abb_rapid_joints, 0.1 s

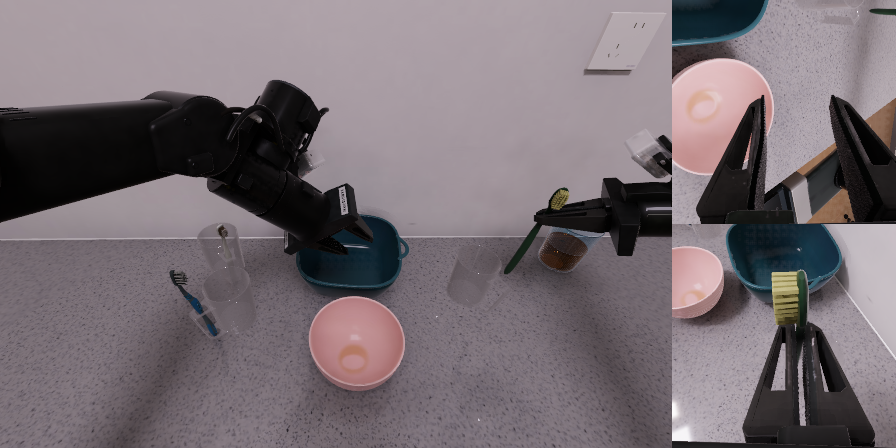R joints -13 112 -84 20 69 -54, 437 -266 242, 40 85 -35, 91 -42 3, 5. L joints -33 124 -120 43 -22 -36, 411 8 219, 24 -65 -72, -11 -76 64, 41. Camera 114 36 495, 77 -1 -64, -1 -100 0
T_ROB_R: MoveAbsJ [-13.3,111.5,-84.3,19.7,68.8,-53.9], vmax, fine, tool0;
T_ROB_R: g_MoveTo 4.6;
T_ROB_L: MoveAbsJ [-32.5,124.4,-119.6,43.0,-21.8,-36.1], vmax, fine, tool0;
T_ROB_L: g_MoveTo 41.1;

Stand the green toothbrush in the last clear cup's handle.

T_ROB_R: MoveAbsJ [-13.4,112.3,-83.3,18.9,69.1,-53.8], vmax, fine, tool0;
T_ROB_R: g_MoveTo 0.0;
T_ROB_L: g_MoveTo 41.6;
